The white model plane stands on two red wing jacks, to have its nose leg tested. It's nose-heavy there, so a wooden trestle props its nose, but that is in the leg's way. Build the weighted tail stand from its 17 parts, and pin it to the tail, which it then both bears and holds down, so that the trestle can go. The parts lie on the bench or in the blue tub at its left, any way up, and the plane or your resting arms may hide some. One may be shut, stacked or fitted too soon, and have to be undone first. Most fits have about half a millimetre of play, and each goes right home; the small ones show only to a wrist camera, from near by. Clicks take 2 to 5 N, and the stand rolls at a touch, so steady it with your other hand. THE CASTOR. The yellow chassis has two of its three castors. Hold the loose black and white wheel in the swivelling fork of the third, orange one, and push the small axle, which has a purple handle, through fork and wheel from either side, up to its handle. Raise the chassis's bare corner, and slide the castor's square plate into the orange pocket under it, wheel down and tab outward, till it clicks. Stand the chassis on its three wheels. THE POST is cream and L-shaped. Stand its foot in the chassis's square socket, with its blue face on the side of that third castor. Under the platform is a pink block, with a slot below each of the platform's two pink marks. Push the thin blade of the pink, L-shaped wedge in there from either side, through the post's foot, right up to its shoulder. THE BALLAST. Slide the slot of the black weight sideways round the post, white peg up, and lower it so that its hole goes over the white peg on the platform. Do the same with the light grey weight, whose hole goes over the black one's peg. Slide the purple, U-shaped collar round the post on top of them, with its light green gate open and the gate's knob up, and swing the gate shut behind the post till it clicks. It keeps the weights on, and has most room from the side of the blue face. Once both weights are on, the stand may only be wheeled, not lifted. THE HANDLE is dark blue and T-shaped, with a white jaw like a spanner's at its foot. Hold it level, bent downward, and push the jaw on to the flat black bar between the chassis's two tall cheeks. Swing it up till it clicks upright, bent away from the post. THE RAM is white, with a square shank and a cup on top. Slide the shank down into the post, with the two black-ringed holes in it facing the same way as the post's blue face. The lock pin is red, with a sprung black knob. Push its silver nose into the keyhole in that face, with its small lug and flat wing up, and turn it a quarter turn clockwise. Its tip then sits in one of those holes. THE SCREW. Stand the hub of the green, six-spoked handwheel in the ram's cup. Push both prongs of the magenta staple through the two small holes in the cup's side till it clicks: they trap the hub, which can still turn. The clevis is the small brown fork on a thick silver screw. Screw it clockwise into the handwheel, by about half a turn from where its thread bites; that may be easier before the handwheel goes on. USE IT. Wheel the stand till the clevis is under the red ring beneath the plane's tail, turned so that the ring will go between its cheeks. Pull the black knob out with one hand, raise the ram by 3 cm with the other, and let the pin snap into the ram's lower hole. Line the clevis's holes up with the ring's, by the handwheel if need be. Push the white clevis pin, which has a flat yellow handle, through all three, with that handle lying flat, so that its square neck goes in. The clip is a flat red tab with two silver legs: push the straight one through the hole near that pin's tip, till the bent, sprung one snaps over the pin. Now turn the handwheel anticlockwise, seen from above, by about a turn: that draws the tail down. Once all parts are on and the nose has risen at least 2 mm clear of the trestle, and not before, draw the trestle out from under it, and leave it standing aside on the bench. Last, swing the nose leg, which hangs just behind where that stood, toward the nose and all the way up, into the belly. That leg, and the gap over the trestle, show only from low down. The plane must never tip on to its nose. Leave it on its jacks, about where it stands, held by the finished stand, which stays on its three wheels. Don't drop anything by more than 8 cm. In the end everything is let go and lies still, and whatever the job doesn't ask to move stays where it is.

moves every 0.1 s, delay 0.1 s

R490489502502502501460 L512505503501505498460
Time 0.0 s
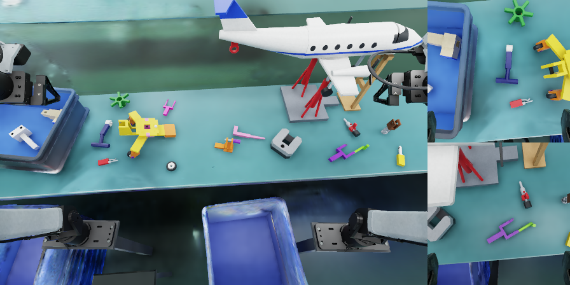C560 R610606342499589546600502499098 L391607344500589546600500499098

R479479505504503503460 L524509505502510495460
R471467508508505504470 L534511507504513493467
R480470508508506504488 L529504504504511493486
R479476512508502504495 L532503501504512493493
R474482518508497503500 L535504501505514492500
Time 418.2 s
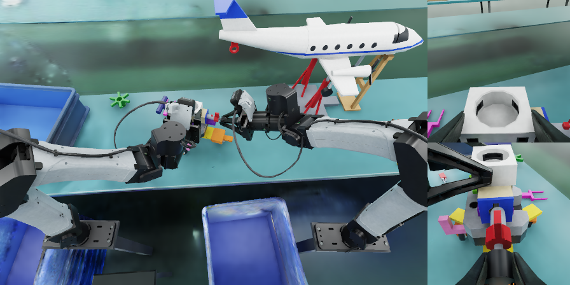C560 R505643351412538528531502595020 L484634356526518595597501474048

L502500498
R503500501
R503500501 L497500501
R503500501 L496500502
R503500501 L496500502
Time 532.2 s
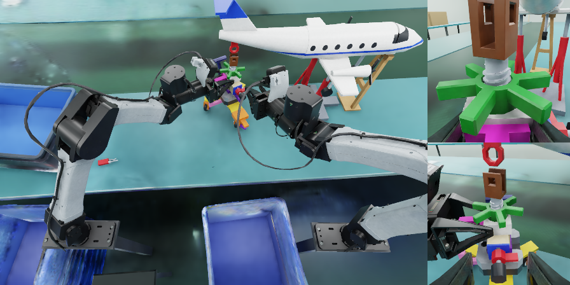C560 R528623368454518587589505546044 L513634390589500546546501411048

hold
hold
hold
R498509501502500501500
R496519501503500502500
R496534501
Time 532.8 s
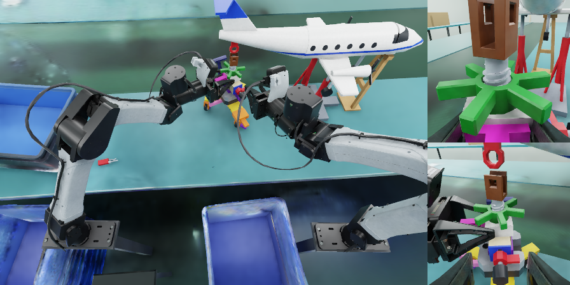C560 R528623368454515587589506546044 L513634391588499547547501412048

R497543500498500498500
R497538503498501498500
R497530506498501498500
R498518505
R497511507
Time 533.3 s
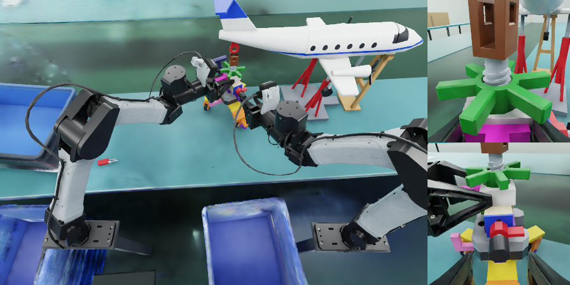C560 R526638370454518587589505546044 L513634391588499547547501412048

R496506510
R495504511
R493497512
R492488514504500503500
R492484515505500504500
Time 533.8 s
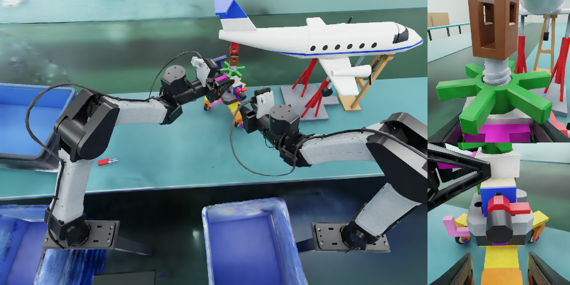C560 R525646371455522586589504545044 L513634391588499547547501412048

R493485515504500503500
R494486515503501502500
R494486514503500502500
R495488512503500502500
R496490510503500502500
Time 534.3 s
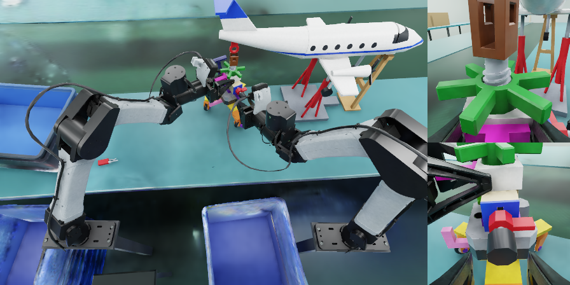C560 R523645375455520587589504545044 L513634391588499547547501412048

R496489508503500502500
R497487508503500502500
R497485507504500503500
R497486507503500503500
R497486507503500502481
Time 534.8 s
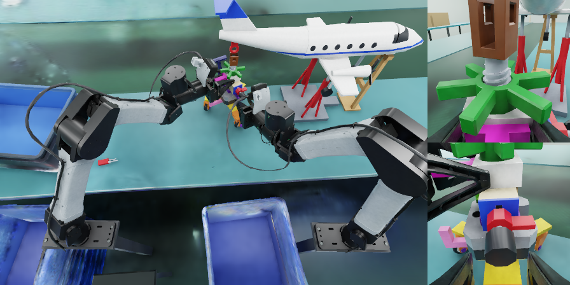C560 R523645375455521587589504545044 L513634391588499547547501412048

R498488506503500502481
R498493503502500501491
R499497501
hold
hold
